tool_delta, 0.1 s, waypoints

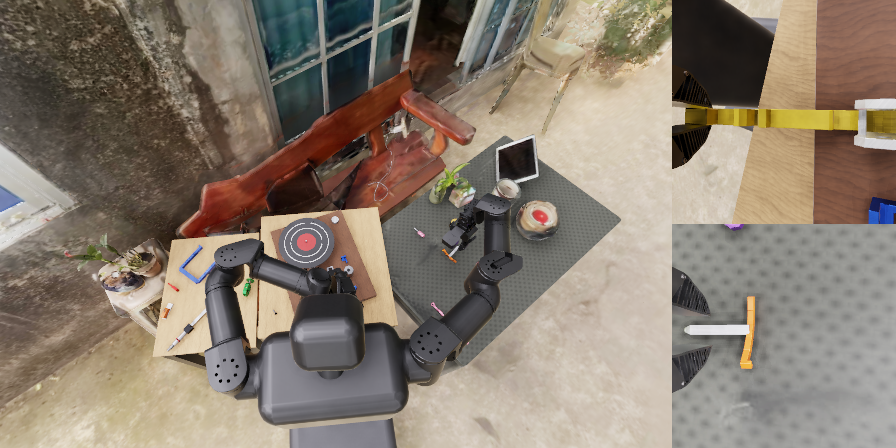R 465 1245 590, 7 99 -7, -69 10 71, 23. L 31 1207 256, 12 93 -35, 94 0 33, 14. Camera 1300, -2 87 49, 100 2 0

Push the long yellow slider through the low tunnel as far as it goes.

R500500500500499500501 L522500500500505500494
